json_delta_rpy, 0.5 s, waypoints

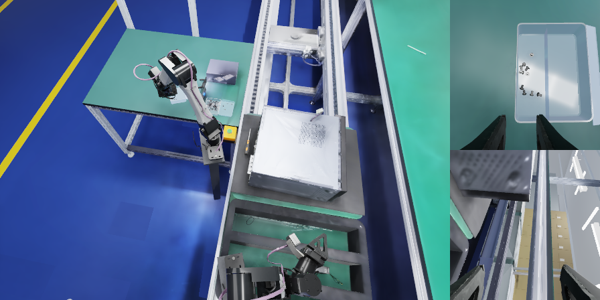R 305 -221 166, 73 68 -9, 3 10 99, 59. L -205 710 -9, -1 53 -85, 100 5 2, 23. Camera -42 -271 1035, 8 46 -88, 99 -17 0

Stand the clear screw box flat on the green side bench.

{"right": {"rotation": {"roll": 0.0, "pitch": 0.1, "yaw": 0.0}, "grip": 0.64}, "left": {"position": {"x": -2.7, "y": 4.7, "z": 17.3}, "rotation": {"roll": 2.0, "pitch": 0.9, "yaw": -0.5}, "grip": 0.27}}
